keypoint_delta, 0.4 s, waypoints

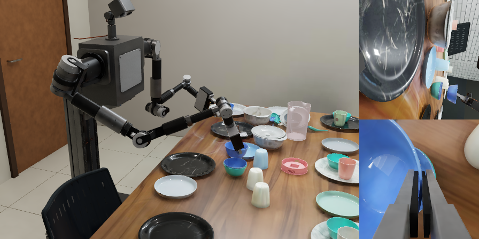R 277 759 1659, 35 89 30, 14 26 -95, 2. L 232 802 2377, 64 34 -69, 23 -94 -25, 82. Camera 907, 0 34 94, 100 0 0

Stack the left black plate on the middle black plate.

R501511500500502495499499504 L500521499500501500499501500
